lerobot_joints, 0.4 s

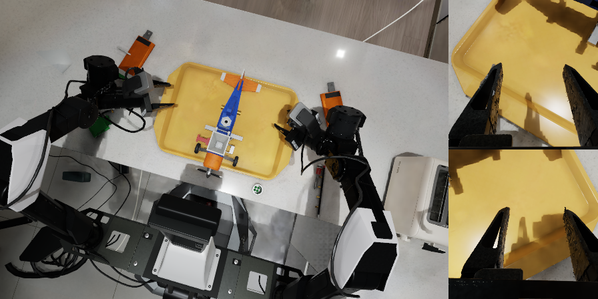R joints 13 102 -89 19 31 -44, 460 -152 101, 36 65 -67, 89 -45 5, 48. L joints -7 92 -67 -3 -40 37, 432 178 112, 43 -73 -52, -86 -51 0, 51. Camera 275 -35 810, 8 3 -100, 29 -96 -1
{"right_j1.pos": 12.8, "right_j2.pos": 101.8, "right_j3.pos": -89.1, "right_j4.pos": 18.9, "right_j5.pos": 30.9, "right_j6.pos": -44.3, "right_grip.pos": 47, "left_j1.pos": -7.5, "left_j2.pos": 92.5, "left_j3.pos": -67.1, "left_j4.pos": -2.7, "left_j5.pos": -39.7, "left_j6.pos": 36.9, "left_grip.pos": 51}

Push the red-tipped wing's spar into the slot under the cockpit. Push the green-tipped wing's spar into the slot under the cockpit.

{"right_j1.pos": 1.5, "right_j2.pos": 102.9, "right_j3.pos": -79.9, "right_j4.pos": -3.9, "right_j5.pos": 32.6, "right_j6.pos": -30.4, "right_grip.pos": 79, "left_j1.pos": 2.5, "left_j2.pos": 95.6, "left_j3.pos": -64.4, "left_j4.pos": -19.3, "left_j5.pos": -31.4, "left_j6.pos": 21.4, "left_grip.pos": 79}
